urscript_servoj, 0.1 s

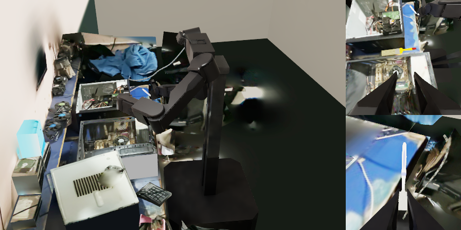R joints 11 1 -26 -86 -15 -32 28, 358 -471 13, 36 -62 -70, -87 -49 -2, 15. L joints 65 -42 -80 92 66 -43 -42, 515 84 281, -3 -63 -77, -100 5 0, 39. Torso joints 21. Base. Camera 418 1689 1324, -8 -82 -56, -100 10 0
servoj([0.1932, 0.0116, -0.4535, -1.5076, -0.2666, -0.5657, 0.4855]) # right
rq_move(217) # right
servoj([1.1305, -0.7384, -1.3895, 1.6083, 1.1474, -0.7577, -0.7376]) # left
rq_move(156) # left
set_torso([0.021])
set_base([0.000, 0.000, 0.0000])

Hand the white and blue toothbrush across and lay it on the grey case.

servoj([0.2000, 0.0112, -0.4469, -1.5626, -0.2366, -0.5871, 0.5718]) # right
rq_move(255) # right
rq_move(157) # left
set_base([0.000, 0.000, 0.0001])
